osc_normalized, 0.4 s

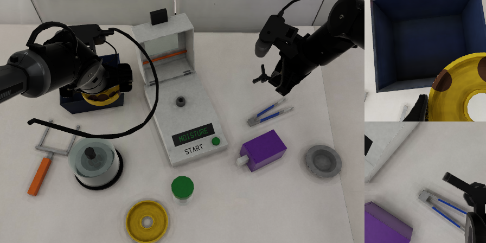R 423 -179 141, 16 30 -94, 88 -48 0, 6. L 408 182 138, 44 6 -90, 12 -99 -1, 86. Camera 3 7 713, 49 1 -87, 1 -100 0

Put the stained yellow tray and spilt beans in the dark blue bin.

[0.000, 0.000, 0.000, 0.000, 0.000, 0.000, 1.00, 0.154, 0.172, -0.037, -0.004, 0.001, 0.064, -0.59]
